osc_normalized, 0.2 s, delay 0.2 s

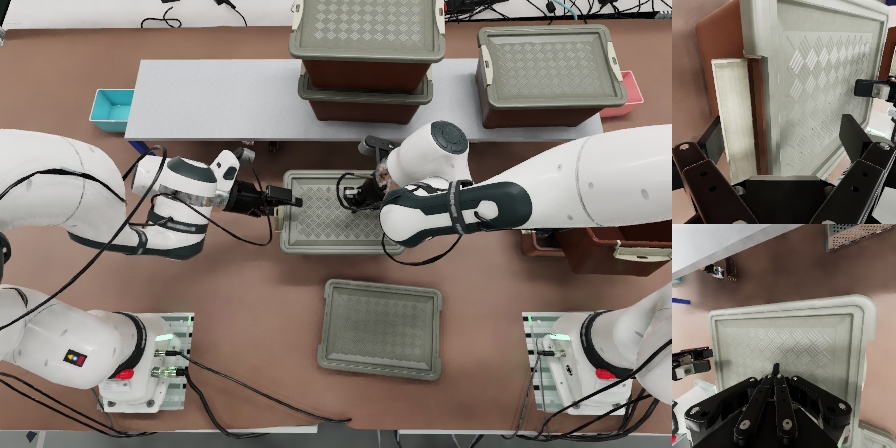R 302 7 142, 2 41 -91, -2 -91 -41, 0. L 306 160 132, 3 -76 -65, -2 -65 76, 88. Camera -43 32 1036, 32 2 -95, 0 -100 -3

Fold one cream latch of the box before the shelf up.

[0.003, 0.003, 0.008, 0.000, 0.000, 0.000, 1.00, -0.002, -0.014, 0.048, 0.005, -0.002, -0.003, -1.00]
